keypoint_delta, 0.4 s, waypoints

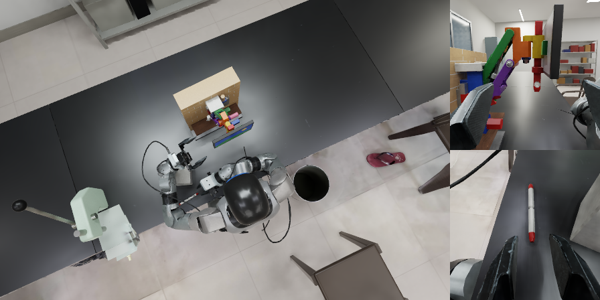R -115 1150 73, -73 51 -45, -52 0 85, 28. L -105 962 223, 80 -42 44, 49 2 -87, 82. Camera 1189, -1 98 22, 100 1 0

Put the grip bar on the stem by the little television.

R476532484500496496496496505 L500500500502501496498500504
